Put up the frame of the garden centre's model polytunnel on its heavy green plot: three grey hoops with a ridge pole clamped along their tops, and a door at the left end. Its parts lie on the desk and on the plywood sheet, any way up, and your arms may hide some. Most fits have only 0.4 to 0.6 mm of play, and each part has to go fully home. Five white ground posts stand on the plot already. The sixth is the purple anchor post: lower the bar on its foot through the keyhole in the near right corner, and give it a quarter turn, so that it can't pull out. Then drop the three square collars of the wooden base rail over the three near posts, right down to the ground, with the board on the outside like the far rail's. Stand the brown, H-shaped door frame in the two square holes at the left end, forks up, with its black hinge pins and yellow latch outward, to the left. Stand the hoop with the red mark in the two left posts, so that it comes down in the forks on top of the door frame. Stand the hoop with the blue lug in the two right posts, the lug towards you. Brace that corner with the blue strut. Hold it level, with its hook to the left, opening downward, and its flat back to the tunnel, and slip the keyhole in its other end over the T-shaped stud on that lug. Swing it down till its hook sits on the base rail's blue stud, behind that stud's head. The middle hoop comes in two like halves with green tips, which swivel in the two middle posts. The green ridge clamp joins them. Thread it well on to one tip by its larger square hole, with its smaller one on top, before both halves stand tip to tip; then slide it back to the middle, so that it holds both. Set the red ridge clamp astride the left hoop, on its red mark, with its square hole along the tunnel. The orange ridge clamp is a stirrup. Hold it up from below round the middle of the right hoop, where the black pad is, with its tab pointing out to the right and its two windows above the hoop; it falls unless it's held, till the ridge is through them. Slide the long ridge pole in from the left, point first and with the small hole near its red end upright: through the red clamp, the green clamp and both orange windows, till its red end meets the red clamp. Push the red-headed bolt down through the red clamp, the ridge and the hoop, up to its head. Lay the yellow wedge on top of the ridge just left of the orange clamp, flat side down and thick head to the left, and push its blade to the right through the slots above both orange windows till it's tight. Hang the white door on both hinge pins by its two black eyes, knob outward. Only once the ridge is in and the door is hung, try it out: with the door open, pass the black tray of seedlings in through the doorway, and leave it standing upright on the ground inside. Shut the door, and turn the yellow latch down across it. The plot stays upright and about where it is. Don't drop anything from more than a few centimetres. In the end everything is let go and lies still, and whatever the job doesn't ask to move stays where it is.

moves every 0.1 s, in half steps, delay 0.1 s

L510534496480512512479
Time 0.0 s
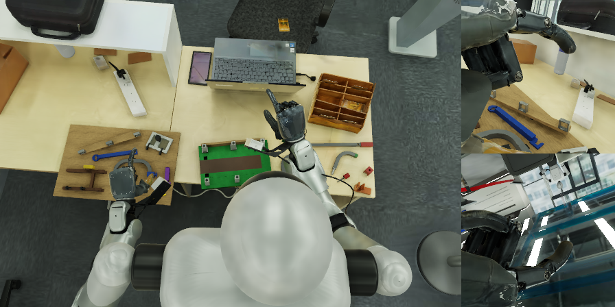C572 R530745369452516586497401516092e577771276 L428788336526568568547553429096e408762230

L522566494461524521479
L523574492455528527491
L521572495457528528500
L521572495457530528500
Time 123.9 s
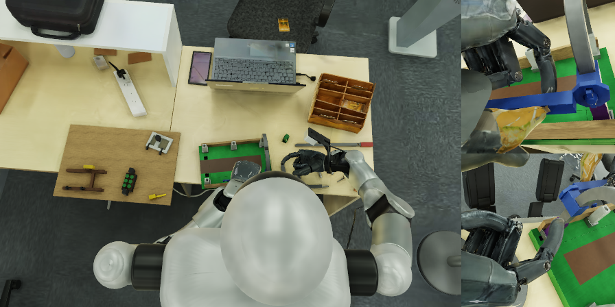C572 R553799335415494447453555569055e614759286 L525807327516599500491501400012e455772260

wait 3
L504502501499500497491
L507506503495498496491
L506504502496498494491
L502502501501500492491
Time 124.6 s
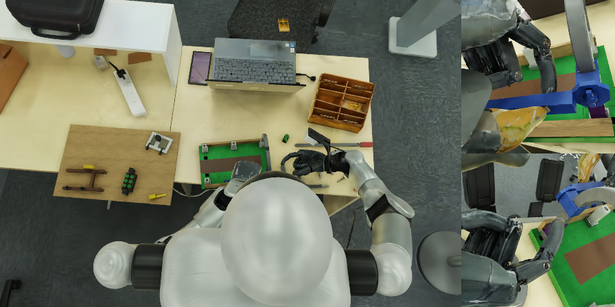C572 R553799335415494447453555569055e614759286 L526808328517598498492499400012e456771260

L500502500502500490491
L498506499499500491491
L498506499499500491491
L497506501501500492491
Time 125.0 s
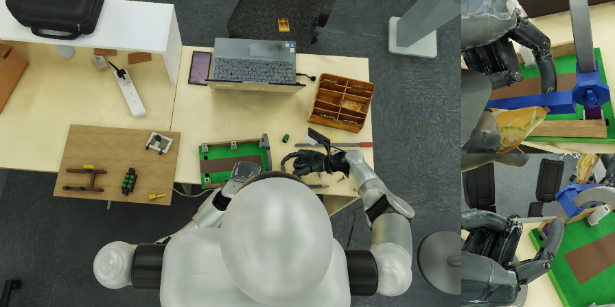C572 R553799335415494447453555569055e614759286 L526808328524597498492500400012e455772260

L496506500501500492491
L496504500501500492491
L496504499500498494491
L498504499500498494491
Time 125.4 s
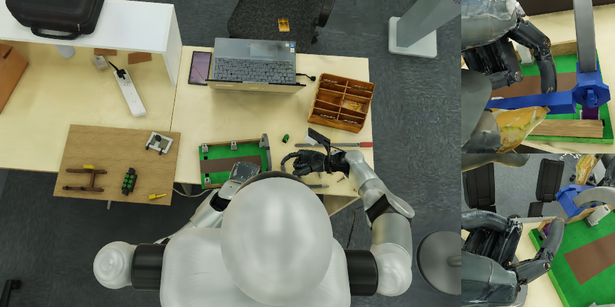C572 R553799335415494447453555569055e614759286 L526809328529596499492502400012e454772259

L500504500499498491491
L498504499499498491491
L498504499501498492491
L499504497501498492491
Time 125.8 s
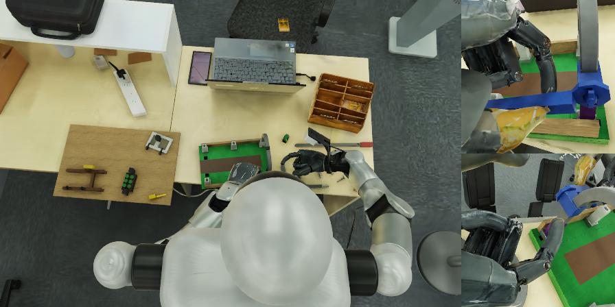C572 R553799335415494447453555569055e614759286 L526809328534594500494502400012e453772258

L499506497501498492491
L498506499501500492491
L498504499499500491491
L498504499499500491491
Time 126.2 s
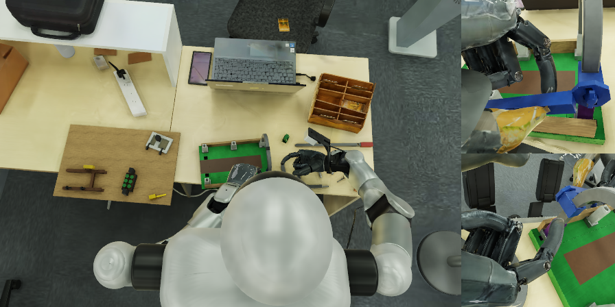C572 R553799335415494447453555569055e614759286 L526810328540592501495503400012e452772257

L498504499501500492491
L498504499501500492491e481502510
L498504499501500492491e480502512
L497506501501502492491
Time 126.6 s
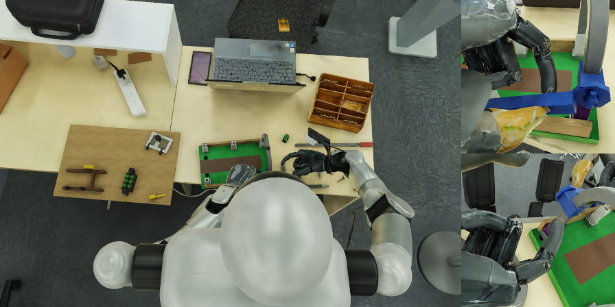C572 R553799335415494447453555569056e614759286 L527810328546589502496504400012e451773257

L498504499
L498504499
L498504499
L498504499
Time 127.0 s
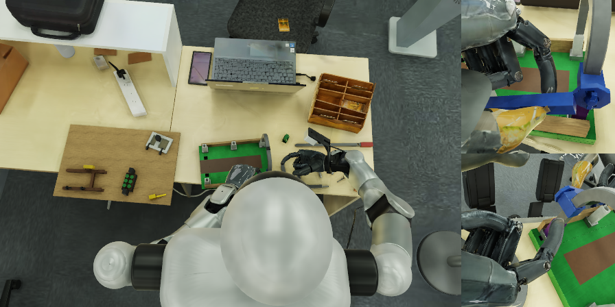C572 R553799335415494447453555569056e614759286 L527811328549587502495505400012e450773258

L498502499
L500500500
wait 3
L498500499497500501491
L496500500495502502491
L496500500494502504491
L496500500494500504491
L496500499497496501491
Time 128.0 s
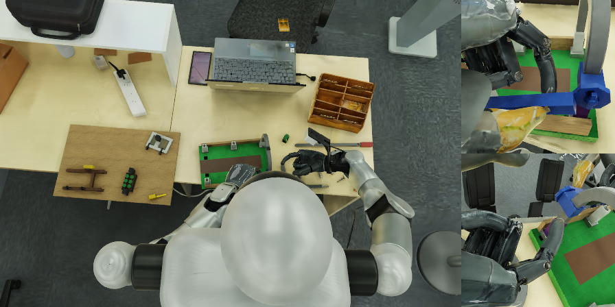C572 R553799335415494447453555569056e614759286 L526810328547588498494502400012e450773258

L499500497498494499491e496500500
L500502496498494499491e496500500
L501502498501496498491
L501502498500498496491
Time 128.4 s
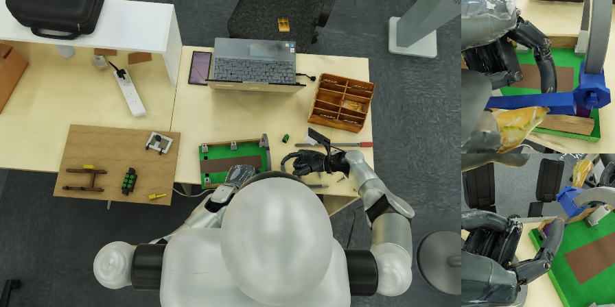C572 R553799335415494447453555569056e614759286 L526811327547588499498500400012e449773258

L501502498500502494491
L500502500501502492491
L498504499501502492491
hold
